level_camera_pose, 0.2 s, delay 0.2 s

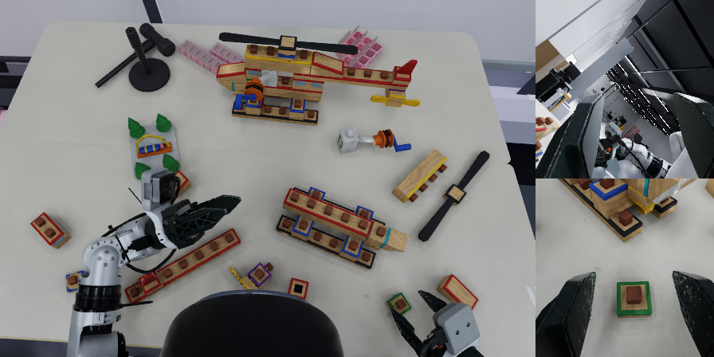R 236 640 63, -42 51 75, 88 2 47, 55. L -57 480 176, 87 -47 16, -29 -74 -61, 49. Camera 700, 0 91 42, 100 0 0
R559660266458551575588502547055 L486620294587453516471426439049

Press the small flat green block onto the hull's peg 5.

R559666267458551575588502548056
